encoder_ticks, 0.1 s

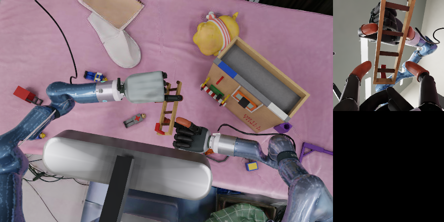R joints 58 -81 1 -61 38 -64 39, 364 -21 247, 10 74 67, 4 67 -75, 59, tips 29 92 127, 23 141 141, 4 69 73, -14 77 67, -32 79 67. L joints -49 -102 -58 -43 -6 -68 135, 423 -6 255, 13 -61 -79, 9 -78 62, 45, tips -17 90 124, -3 129 151, 7 71 81, 25 77 72, 45 80 77. Camera 228 -36 1111, 18 4 -98, 20 -98 0
2706,1131,2062,1351,2479,1316,2488,59,29,92,127,23,141,141,4,69,73,-14,77,67,-32,79,67,1491,888,1389,1560,1981,1273,3580,45,-17,90,124,-3,129,151,7,71,81,25,77,72,45,80,77

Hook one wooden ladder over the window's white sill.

2711,1137,2065,1340,2482,1322,2490,57,29,92,127,23,141,141,4,69,73,-14,77,67,-32,79,67,1491,888,1389,1560,1981,1273,3580,0,-17,89,124,-3,128,151,7,71,81,25,77,72,45,80,77
